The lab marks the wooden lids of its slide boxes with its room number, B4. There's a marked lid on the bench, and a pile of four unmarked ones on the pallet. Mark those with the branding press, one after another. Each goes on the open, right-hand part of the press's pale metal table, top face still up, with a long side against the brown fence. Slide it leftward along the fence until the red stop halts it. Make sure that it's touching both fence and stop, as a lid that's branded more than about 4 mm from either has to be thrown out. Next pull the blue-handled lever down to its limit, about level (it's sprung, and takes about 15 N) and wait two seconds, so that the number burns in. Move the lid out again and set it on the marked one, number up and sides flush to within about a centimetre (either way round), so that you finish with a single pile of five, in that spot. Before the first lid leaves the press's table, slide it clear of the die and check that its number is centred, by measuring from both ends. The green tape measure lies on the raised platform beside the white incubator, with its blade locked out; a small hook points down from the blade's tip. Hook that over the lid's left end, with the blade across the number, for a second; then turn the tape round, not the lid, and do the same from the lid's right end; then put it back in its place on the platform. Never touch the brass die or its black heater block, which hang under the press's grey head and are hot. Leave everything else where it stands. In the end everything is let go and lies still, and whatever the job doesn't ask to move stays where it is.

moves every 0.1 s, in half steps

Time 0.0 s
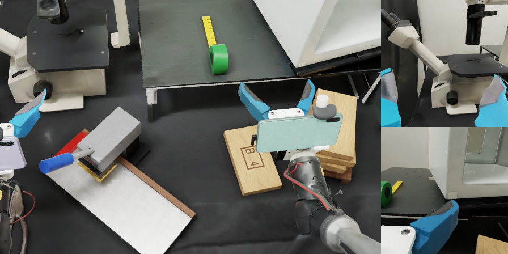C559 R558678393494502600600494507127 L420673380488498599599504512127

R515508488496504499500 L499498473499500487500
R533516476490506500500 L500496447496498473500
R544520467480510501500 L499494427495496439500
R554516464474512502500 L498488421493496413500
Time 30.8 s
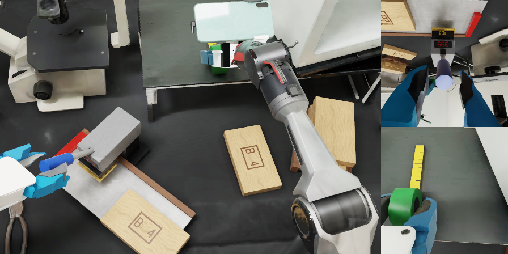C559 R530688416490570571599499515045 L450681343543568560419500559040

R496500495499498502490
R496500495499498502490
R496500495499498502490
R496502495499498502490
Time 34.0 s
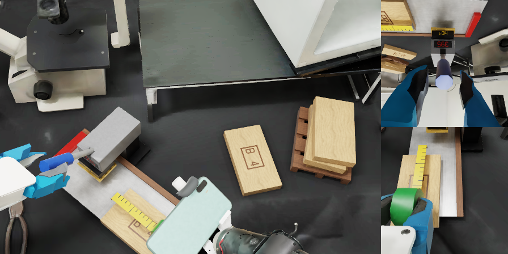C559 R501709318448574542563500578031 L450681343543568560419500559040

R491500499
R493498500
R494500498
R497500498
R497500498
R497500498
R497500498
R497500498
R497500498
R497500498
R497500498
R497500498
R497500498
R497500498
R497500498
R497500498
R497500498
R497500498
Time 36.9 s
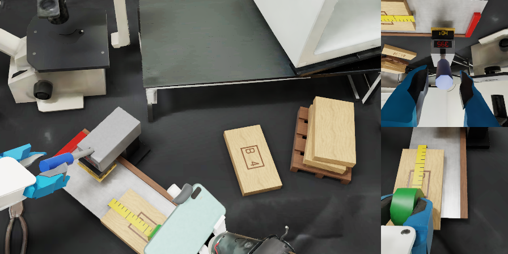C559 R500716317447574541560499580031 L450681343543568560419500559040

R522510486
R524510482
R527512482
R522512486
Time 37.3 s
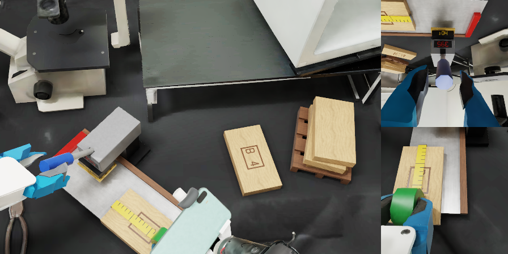C559 R502716316446573542561500579031 L450681343543568560419500559040

R518512488
R514512490
R514512490
R514512490
R514512490
R514512490
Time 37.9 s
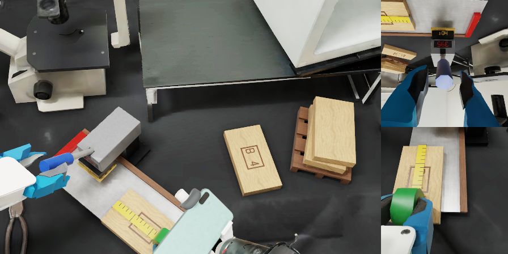C559 R502716316446573542561500579031 L450681343543568560419500559040

R511510491
R510510492
R510510492
R510510492
R510510492
R508510491
R508510491
R508510491
R508510491
R508510491
R508510491
R508510491
R508510491
R508510491
R508510491
R508510491
R508510491
R508510491
R508510491
R507510493
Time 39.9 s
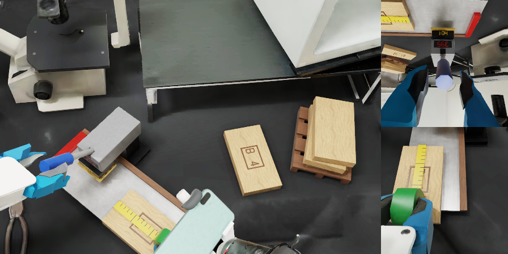C559 R503716315446573542561500579031 L450681343543568560419500559040

R506510494
R506510494
R506508494
R506510494
R506510494
R506510494
R506510494
R506510494
R506510494497498498519
R506508494497498498519
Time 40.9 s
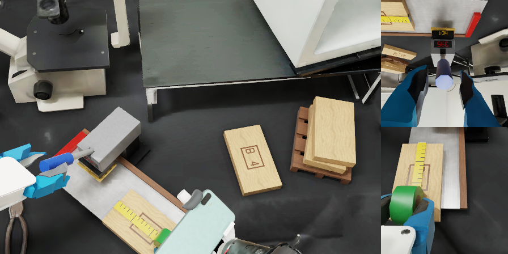C559 R504717314447575540561500579043 L450681343543568560419500559040

R502506497498498499511
R495494504
R493492507
R493492507
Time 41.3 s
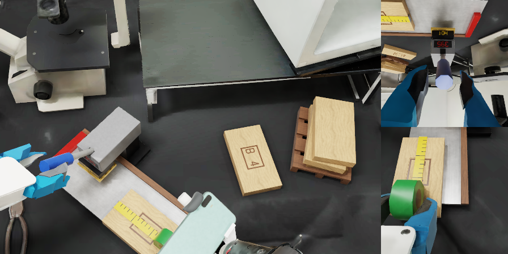C559 R505718313447576539560501580049 L450681343543568560419500559040

R493492507
R493492507492502490500
R493492507482502476500
R492492509474502463500
R493496507470502458500
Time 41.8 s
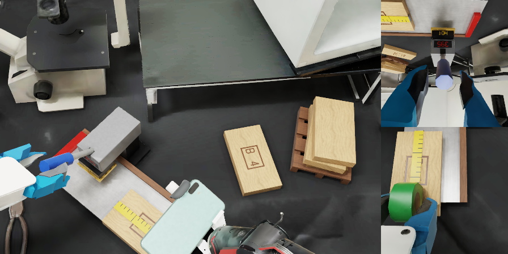C559 R505717314459586531562501579049 L450681343543568560419500559040

R495500504469500457500
R497502501467500456500
R497502501469500457500
R496500499470500458500
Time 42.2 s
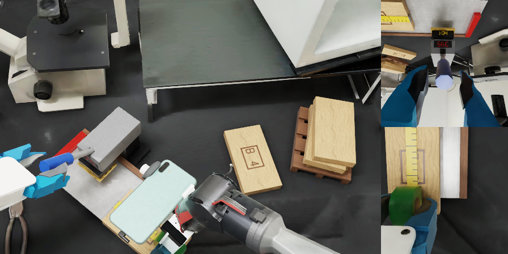C559 R504717315482598513563501578049 L450681343543568560419500559040

R497500498480500472500
R498500499491500484500
R497502501499498494495
R493500503501498498495
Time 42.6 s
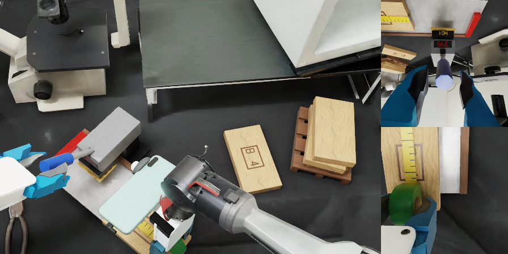C559 R505717314492599506563500578046 L450681343543568560419500559040

R491500503502498501495
R489500505502498501495
R489500505502498501495
R489500505502498501495
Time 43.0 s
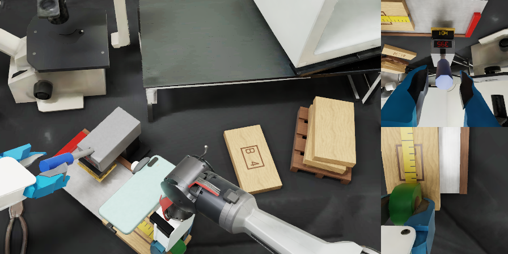C559 R505717314492599506563500578039 L450681343543568560419500559040

R489500505502498501495
R489500505502498501495
R489500505502498501495
R489500505502500501495
